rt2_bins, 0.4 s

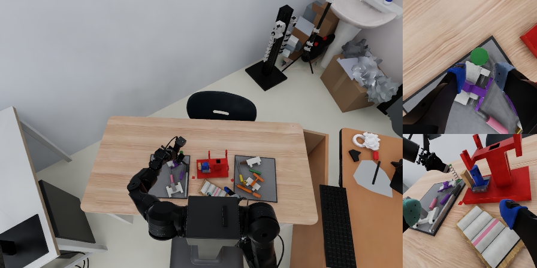R 184 -38 112, 88 45 -11, 37 -82 -44, 94. L 389 164 78, 40 -30 -87, -60 -80 0, 33. Camera -111 17 1246, 47 2 -88, 2 -100 -2

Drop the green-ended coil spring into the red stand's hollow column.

0 128 128 128 128 128 128 0 136 123 107 127 127 127 163
